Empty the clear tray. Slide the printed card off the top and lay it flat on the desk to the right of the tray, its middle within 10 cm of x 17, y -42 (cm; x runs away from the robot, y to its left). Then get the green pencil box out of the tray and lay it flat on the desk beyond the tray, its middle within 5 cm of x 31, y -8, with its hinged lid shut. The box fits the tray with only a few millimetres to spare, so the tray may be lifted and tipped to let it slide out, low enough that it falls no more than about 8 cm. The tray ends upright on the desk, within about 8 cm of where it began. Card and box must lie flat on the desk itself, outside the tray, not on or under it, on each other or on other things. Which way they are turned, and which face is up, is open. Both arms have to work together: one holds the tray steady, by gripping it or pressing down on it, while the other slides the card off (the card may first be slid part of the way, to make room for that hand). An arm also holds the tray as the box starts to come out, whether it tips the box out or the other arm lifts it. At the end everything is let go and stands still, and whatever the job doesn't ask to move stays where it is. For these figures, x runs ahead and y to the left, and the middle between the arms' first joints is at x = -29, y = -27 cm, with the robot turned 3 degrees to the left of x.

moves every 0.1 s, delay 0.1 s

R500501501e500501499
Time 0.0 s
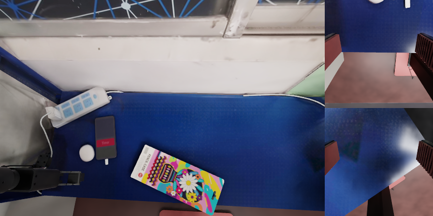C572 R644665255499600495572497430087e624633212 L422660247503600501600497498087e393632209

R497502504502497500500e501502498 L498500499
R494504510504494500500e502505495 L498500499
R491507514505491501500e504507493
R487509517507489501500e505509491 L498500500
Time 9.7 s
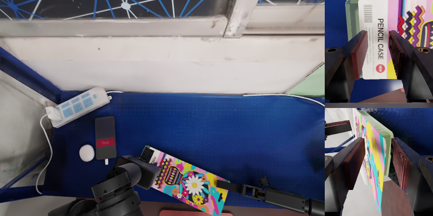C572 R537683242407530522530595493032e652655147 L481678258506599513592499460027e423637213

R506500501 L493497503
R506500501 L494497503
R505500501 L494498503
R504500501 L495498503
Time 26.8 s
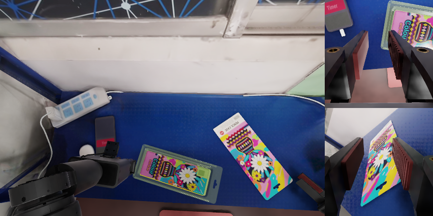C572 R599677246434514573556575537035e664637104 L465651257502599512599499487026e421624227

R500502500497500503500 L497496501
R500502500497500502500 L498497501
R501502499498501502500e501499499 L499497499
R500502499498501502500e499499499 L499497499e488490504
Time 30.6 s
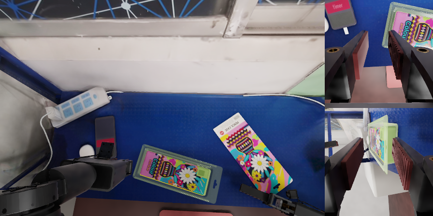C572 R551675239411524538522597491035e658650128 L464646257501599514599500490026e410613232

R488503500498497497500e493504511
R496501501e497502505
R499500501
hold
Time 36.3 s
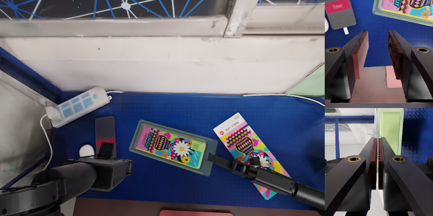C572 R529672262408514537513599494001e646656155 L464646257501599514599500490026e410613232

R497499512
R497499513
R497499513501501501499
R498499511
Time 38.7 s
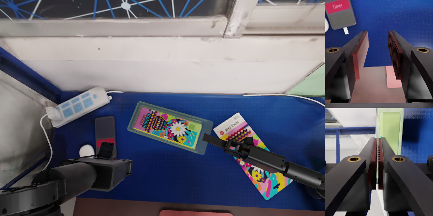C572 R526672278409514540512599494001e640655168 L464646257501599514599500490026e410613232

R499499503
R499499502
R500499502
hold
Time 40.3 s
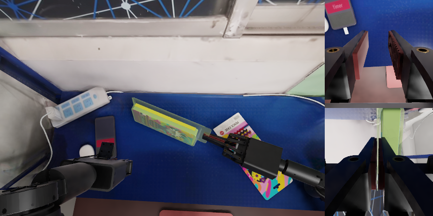C572 R526672280410513541457472414001e641655170 L464646257501599514599500490026e410613232

R500499500476503510499
R500500500478503509499
R500500500481503507499
R500500500484502506499
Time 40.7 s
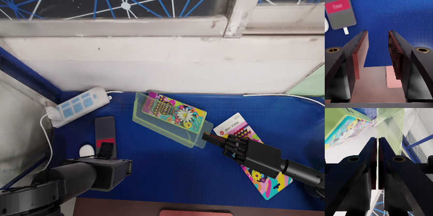C572 R526671280410513541461437433001e642655170 L464646257501599514599500490026e410613232

R500500500492501503499
hold
hold
hold
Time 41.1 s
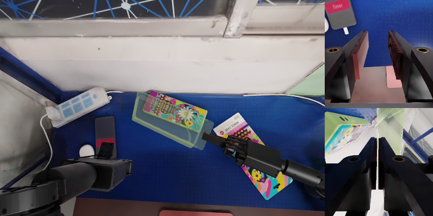C572 R526671280410513541463429441001e643655170 L464646257501599514599500490026e410613232

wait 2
R501500494
R503500488
R503501486500499500499
R503500486
R504500486
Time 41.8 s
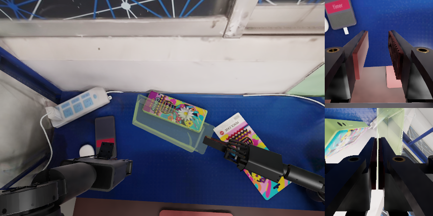C572 R526671276409513540463429440001e644655167 L464646257501599514599500490026e410613232

R504500486
R504501486499499500499
R503501485
R503501486
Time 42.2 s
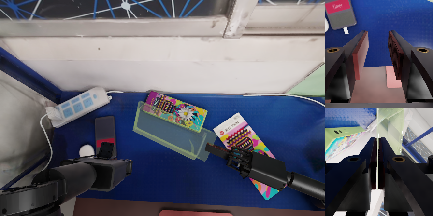C572 R528670270409513540464428440001e647655162 L464646257501599514599500490026e410613232

R503501486
R504500486500499500499
R504500486
R503500486
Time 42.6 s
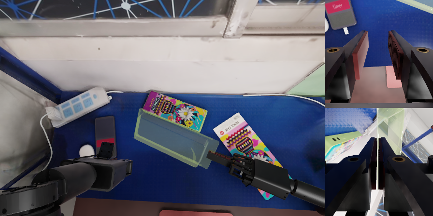C572 R529671264409513539464429440001e649656157 L464646257501599514599500490026e410613232

R503501485
R503501486500499500499
R504501486
R504500486
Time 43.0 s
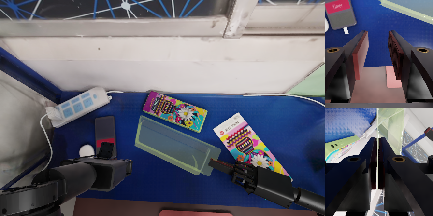C572 R530671258408513538465428440001e651655152 L464646257501599514599500490026e410613232

R503500486
R503500486500499500499
R504501485
R504501486
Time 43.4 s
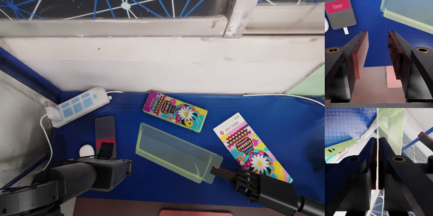C572 R531671253408513537465428439001e653655148 L464646257501599514599500490026e410613232

R503500486
R503500486500499500499
R503500486
R503500486
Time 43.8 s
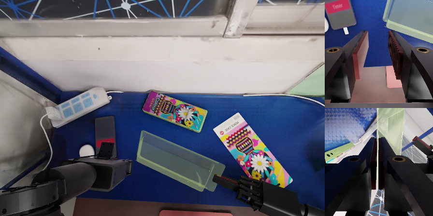C572 R532671247408513537466429439001e655654143 L464646257501599514599500490026e410613232

R502500491
R501501497521497493499
R500500500543494486499
R500500500546493485499
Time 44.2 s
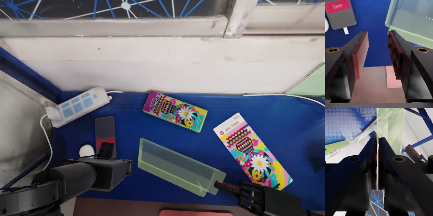C572 R532671243407513536463449422001e656653140 L464646257501599514599500490026e410613232

R500500500546494485499
R500500500546494485499
R500499500547494485499
R501500501547494485499
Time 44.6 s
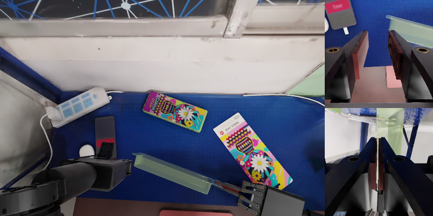C572 R532670243407512535467514407001e654654139 L464646257501599514599500490026e410613232

R500500500546494484499
R500500500546494484499
R500501500547494485499
R500500501546494485499
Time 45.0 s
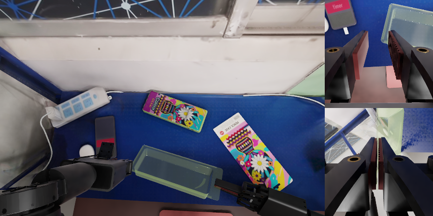C572 R532671243407513535493586449001e653654139 L464646257501599514599500490026e410613232

R500500500546494485499
R500505500525496491499
R500509500503499497499
R500509500
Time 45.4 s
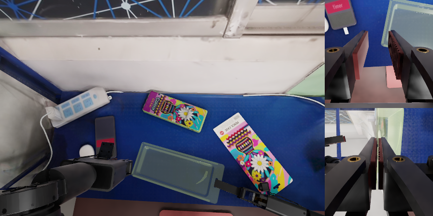C572 R532672243407513535512599495001e652654138 L464646257501599514599500490026e410613232

R500505500
hold
R500503500500500499515
R500506500499500498515
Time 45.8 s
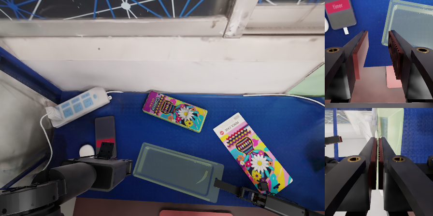C572 R533674243407515535514599495002e652654139 L464646257501599514599500490026e410613232

R500505500499500499513
R500505500500500499512
R500506500500500498510
R501506500500500498507
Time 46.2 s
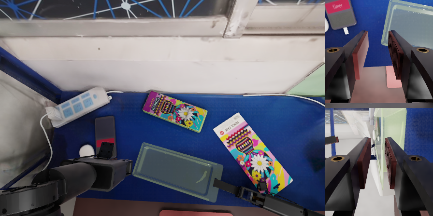C572 R533676243408517535515599494019e652654139 L464646257501599514599500490026e410613232

R501505499499500498500
R500505500
R500505500500500498500
R500503500
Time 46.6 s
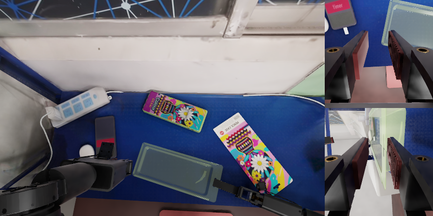C572 R533678243408519534518598492023e653654139 L464646257501599514599500490026e410613232

R501503500
R501503500
R500503499500500499500
R500503500
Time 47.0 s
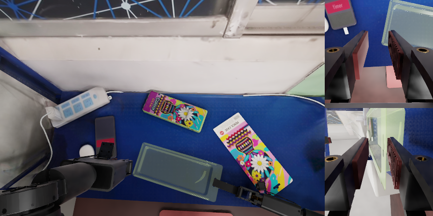C572 R533679243408520534519598493023e653654140 L464646257501599514599500490026e410613232

R500503500500500499500
R500503500
R500502500499500499500
R501502500
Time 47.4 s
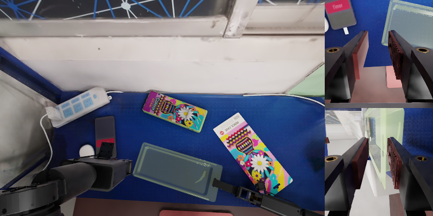C572 R533680243409521534520598492023e653654140 L464646257501599514599500490026e410613232

R501502500
R500503500500500499500
R500503499
R500502499
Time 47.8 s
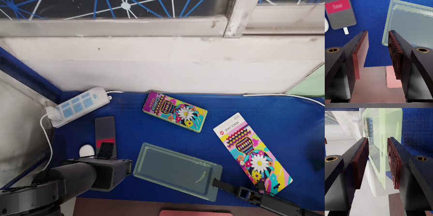C572 R533682243409523534521597491023e654654140 L464646257501599514599500490026e410613232

R500503500500500499500
R500502500e505499504
hold
hold
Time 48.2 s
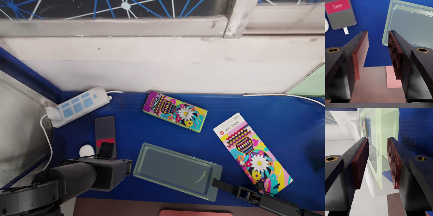C572 R533683242409524534522597491023e655654140 L464646257501599514599500490026e410613232

hold
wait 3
R506499498
R511499497
R513499496
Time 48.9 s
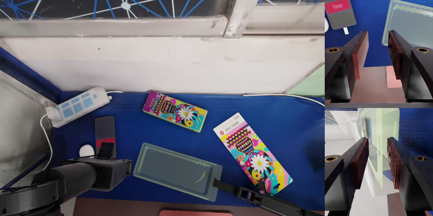C572 R534682242409524534522597491023e656653140 L464646257501599514599500490026e410613232

R512499496
R510500497
R509500497
R508499497
